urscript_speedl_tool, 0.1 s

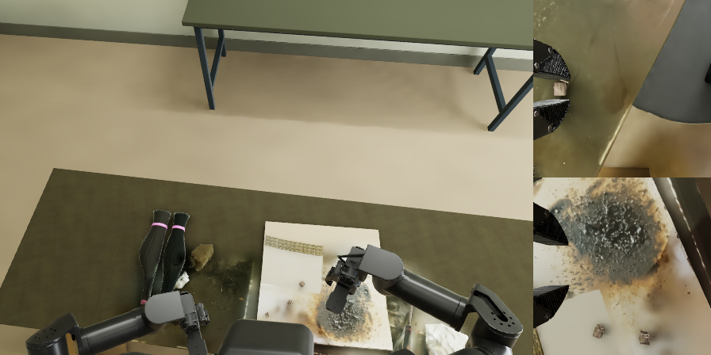R 247 1237 294, 1 100 0, -88 1 47, 46. L -225 1351 195, 0 100 0, -95 0 -33, 23. Camera 1374, 1 87 50, 100 -1 0

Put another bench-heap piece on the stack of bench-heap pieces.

speedl(in_tool([0.000, 0.000, 0.000, 0.00, 0.00, 0.00]), a=5) # right
rq_move(144) # right
speedl(in_tool([0.000, 0.000, 0.000, 0.00, 0.00, 0.00]), a=5) # left
rq_move(202) # left
